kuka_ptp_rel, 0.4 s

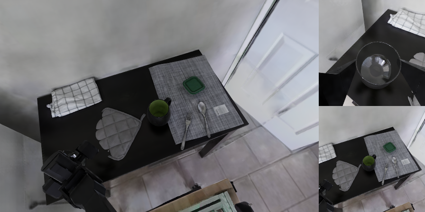R joints 36 99 56 1 0 0, 372 270 105, 60 43 -68, 59 -81 0, 75. Camera 150 0 768, 44 -15 -89, -33 -94 0

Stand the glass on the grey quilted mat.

PTP_REL {A1 -0.23, A2 -0.16, A3 0.76, A4 -0.98, A5 -0.06, A6 -0.07}
GRIP(71.1)
